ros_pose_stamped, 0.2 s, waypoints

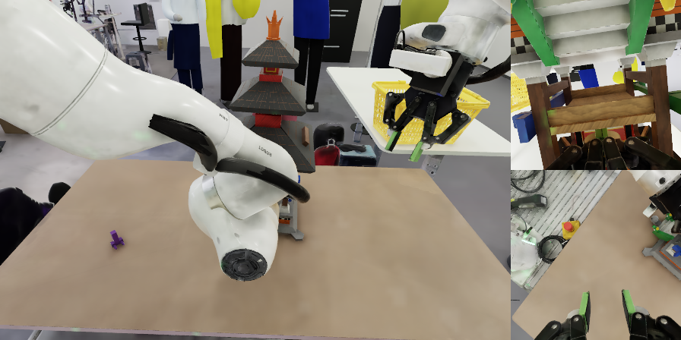R 353 -248 315, -25 28 -93, 75 66 0, 42. L 486 -3 140, 96 -10 -25, 11 99 0, 0. Camera -101 18 577, 82 1 -57, 3 -100 2
right_pose: {position: {x: 0.3527, y: -0.2483, z: 0.3151}, orientation: {x: -0.406, y: -0.894, z: -0.078, w: 0.176}}
right_gripper: {position: 0.0420}
left_pose: {position: {x: 0.4861, y: -0.0028, z: 0.1397}, orientation: {x: 0.043, y: 0.789, z: -0.033, w: 0.612}}
left_gripper: {position: 0.0001}

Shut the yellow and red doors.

right_pose: {position: {x: 0.3527, y: -0.2485, z: 0.3149}, orientation: {x: -0.406, y: -0.894, z: -0.078, w: 0.176}}
right_gripper: {position: 0.0417}
left_pose: {position: {x: 0.4590, y: 0.0021, z: 0.1438}, orientation: {x: 0.040, y: 0.787, z: -0.031, w: 0.615}}
left_gripper: {position: 0.0000}
